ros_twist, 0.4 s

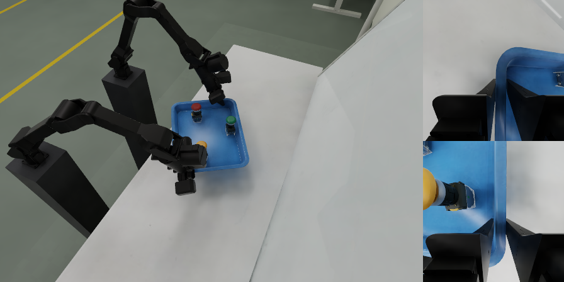R 509 -67 92, 16 38 -91, 49 -83 -26, 14. L 476 287 93, 50 3 -87, 50 -83 26, 14. Camera 765 -477 874, -25 56 -79, 91 41 0

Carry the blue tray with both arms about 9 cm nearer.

right_twist: {linear: {x: -0.019, y: 0.000, z: 0.024}, angular: {x: 0.00, y: 0.00, z: 0.00}}
right_gripper: {position: 0.000}
left_twist: {linear: {x: -0.017, y: 0.001, z: 0.025}, angular: {x: 0.00, y: 0.00, z: 0.00}}
left_gripper: {position: 0.000}
